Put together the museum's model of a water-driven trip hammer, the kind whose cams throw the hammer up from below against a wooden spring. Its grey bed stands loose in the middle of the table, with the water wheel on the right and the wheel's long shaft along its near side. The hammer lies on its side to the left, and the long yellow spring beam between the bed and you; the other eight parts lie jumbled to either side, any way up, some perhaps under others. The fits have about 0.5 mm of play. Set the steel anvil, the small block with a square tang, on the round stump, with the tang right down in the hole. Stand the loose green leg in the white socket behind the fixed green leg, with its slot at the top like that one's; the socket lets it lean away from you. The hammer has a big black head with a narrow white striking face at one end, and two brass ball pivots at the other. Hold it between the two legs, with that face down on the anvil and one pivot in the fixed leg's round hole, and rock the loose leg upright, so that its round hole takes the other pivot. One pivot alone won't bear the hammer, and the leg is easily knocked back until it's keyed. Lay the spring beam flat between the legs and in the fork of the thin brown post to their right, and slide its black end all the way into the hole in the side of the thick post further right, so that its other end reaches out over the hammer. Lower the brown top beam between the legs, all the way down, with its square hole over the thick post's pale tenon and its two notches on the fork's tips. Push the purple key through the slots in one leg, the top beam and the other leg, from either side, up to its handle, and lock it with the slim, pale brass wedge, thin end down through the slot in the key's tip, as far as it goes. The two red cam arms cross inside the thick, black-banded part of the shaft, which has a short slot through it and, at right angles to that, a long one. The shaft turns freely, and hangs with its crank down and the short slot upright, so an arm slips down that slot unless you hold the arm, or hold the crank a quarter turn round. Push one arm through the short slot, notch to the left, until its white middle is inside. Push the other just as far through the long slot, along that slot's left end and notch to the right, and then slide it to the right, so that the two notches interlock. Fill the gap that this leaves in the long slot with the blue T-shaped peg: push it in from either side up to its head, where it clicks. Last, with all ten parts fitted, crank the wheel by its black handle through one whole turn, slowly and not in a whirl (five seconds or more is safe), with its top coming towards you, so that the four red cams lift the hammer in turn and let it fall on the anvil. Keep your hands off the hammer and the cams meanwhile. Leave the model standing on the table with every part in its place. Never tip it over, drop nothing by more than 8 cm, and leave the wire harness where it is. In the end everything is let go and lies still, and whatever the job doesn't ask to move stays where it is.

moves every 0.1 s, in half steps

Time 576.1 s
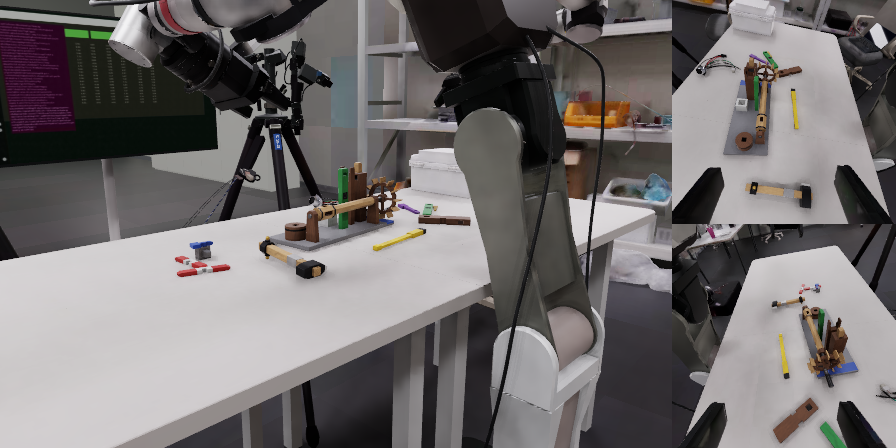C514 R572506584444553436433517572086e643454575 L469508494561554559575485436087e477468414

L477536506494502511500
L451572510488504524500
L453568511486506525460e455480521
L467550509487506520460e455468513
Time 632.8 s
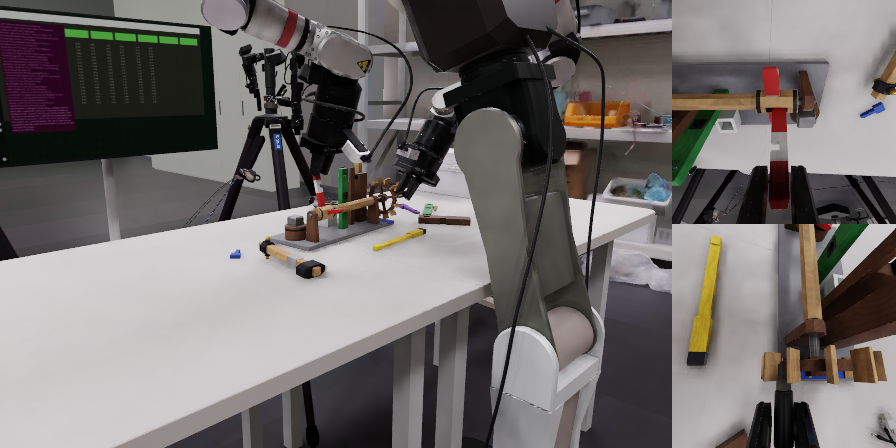C514 R540563575449581472426476563015e623481569 L490542533475595521435501424015e455456490

L502506498
L502508498
L504508499e504492512
L504508497e504490514
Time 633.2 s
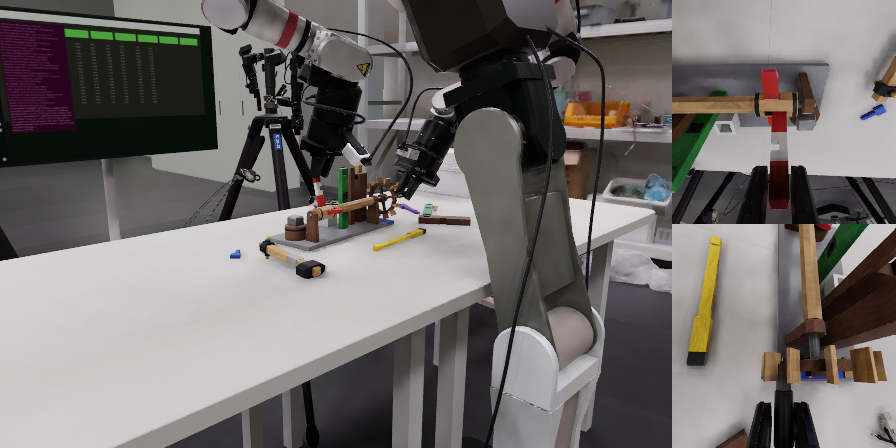C514 R540563575449581472426476563015e623481569 L490543533475595521435501424015e455456491

L502504500
L502506498
L504506499
L504506499
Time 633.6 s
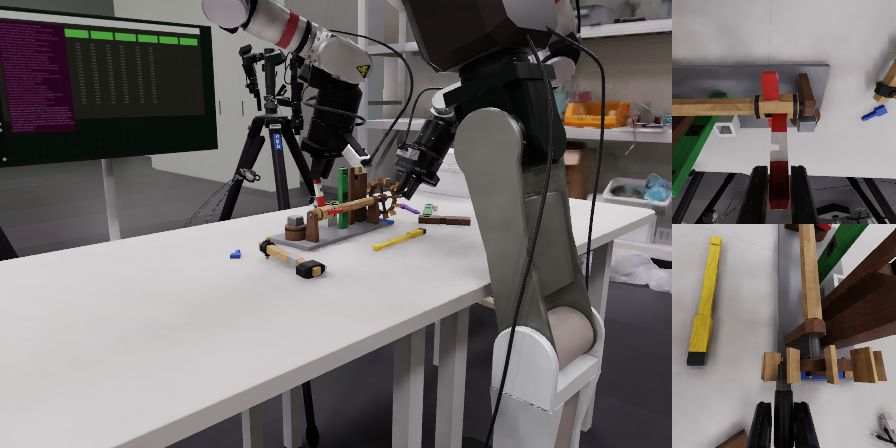C514 R540563575449581472426476563015e623481569 L490544533475594521435500424015e456455492

L502506498
L502506498
L504508497
L504508497
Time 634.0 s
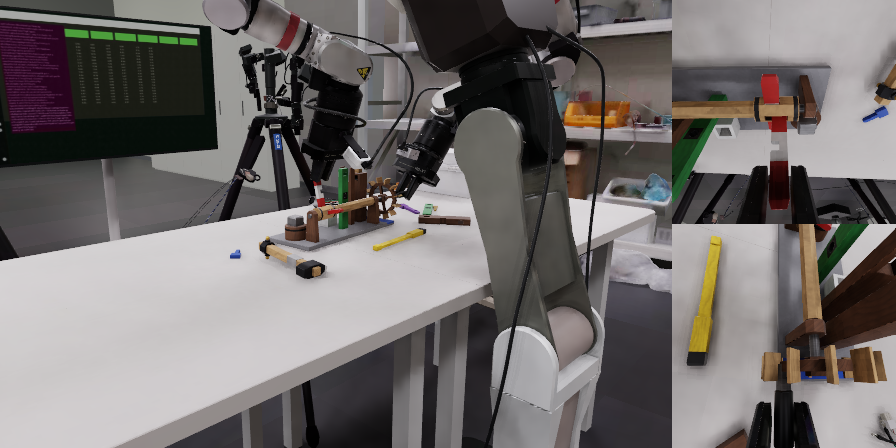C514 R540563575449581472426476563015e623481569 L491545533475594521435500424015e456456492

L502508498
L502506498
L502506498
L502506498
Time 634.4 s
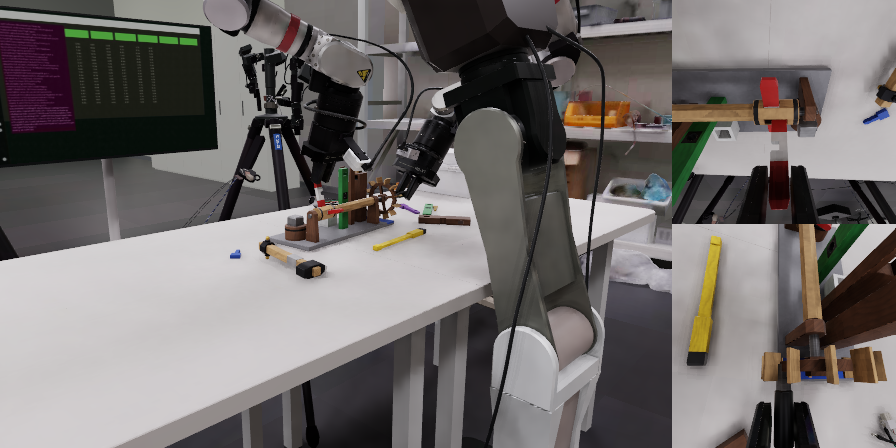C514 R540563575449581472426476563015e623481569 L491546533475595521435500424015e456457492

L502508498
L504508499
L504508499
L502506498
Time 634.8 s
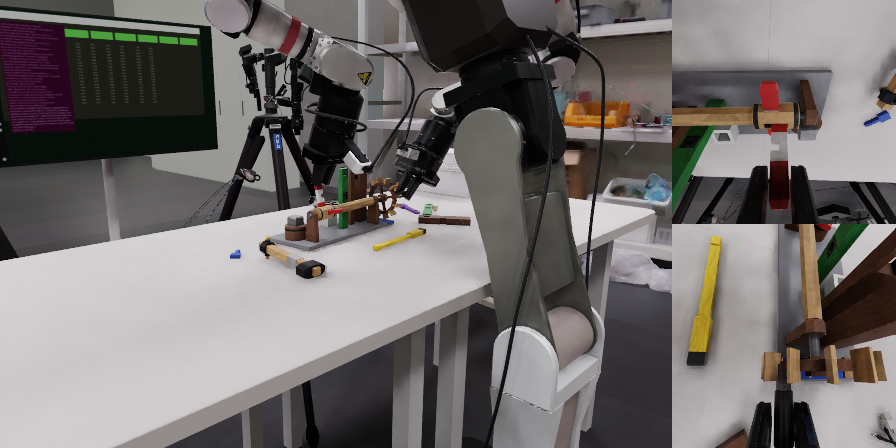C514 R540563575449581472426476563015e623481569 L491547533475595521435500424015e457457492

L502506498
L502508498
L502506498
L502506498
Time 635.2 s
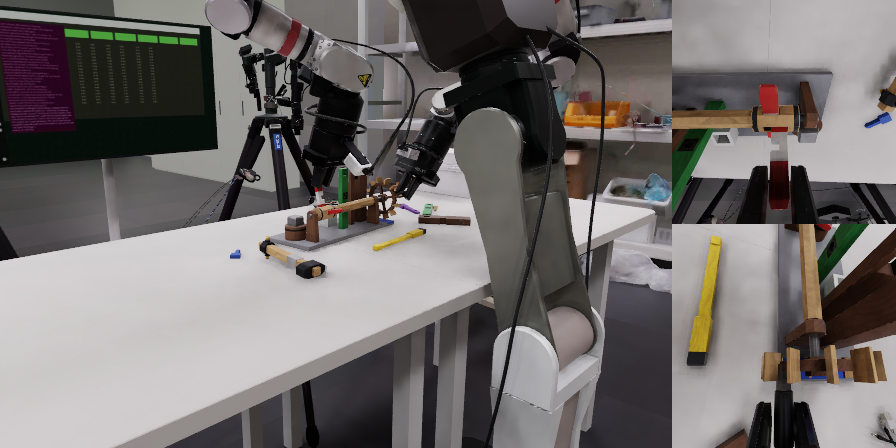C514 R540563575449581472426476563015e623481569 L491548532475595521435500424015e457458492

L502506500
L504508497
L504508497
L502508498
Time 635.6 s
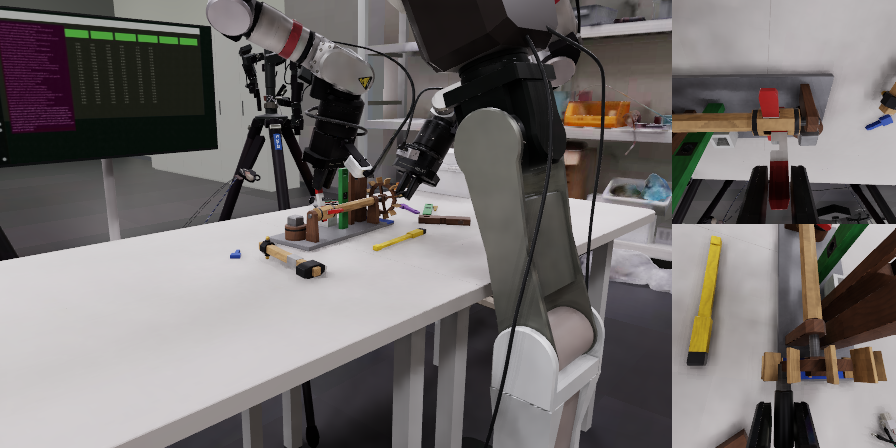C514 R540563575449581472426476563015e623481569 L491549532475595522435500424015e457459492

L502508498
L502506498
L502506500
L502506500
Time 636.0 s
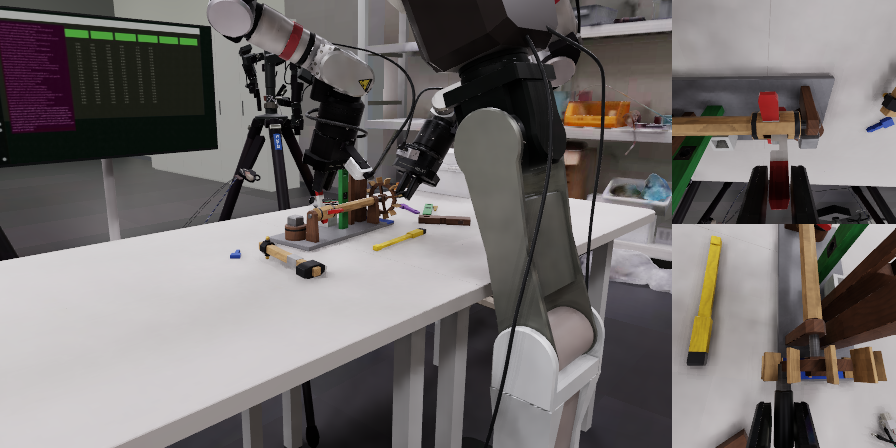C514 R540563575449581472426476563015e623481569 L491550532475595521435500424015e458459492

L502506498
L502506498
L502508498
L504508497e503514491
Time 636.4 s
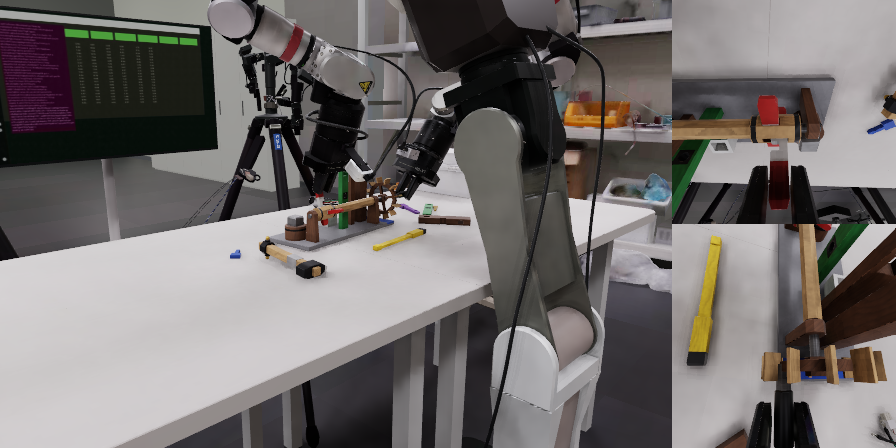C514 R540563575449581472426476563015e623481569 L492551532475595522435500424015e458460492

L502506498e503514491
L502506498
L502506498
L502506500
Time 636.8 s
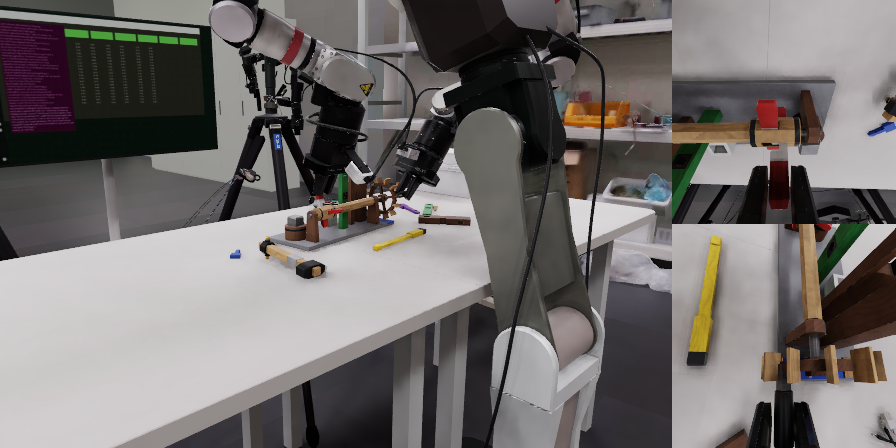C514 R540563575449581472426476563015e623481569 L492552532475595521435500424015e458462491

L504506499
L504508497
L502508498
L502506498
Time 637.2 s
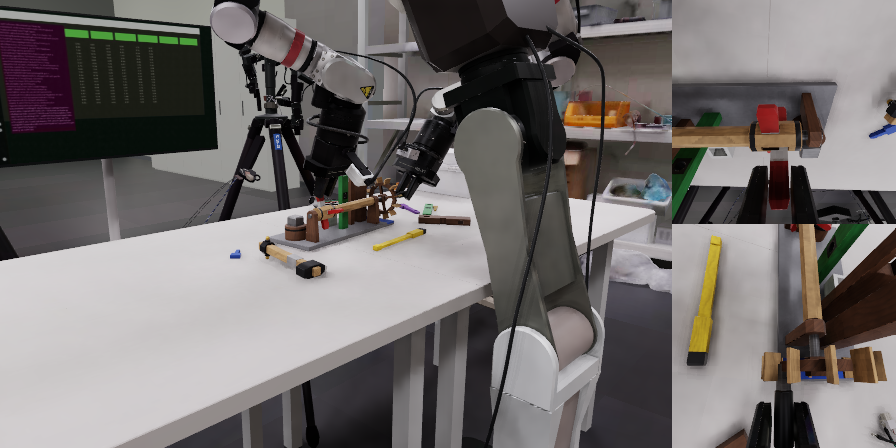C514 R540563575449581472426476563015e623481569 L492553532475595521435500424015e459462491

L502506498
L502506498
L502508498
L502508500
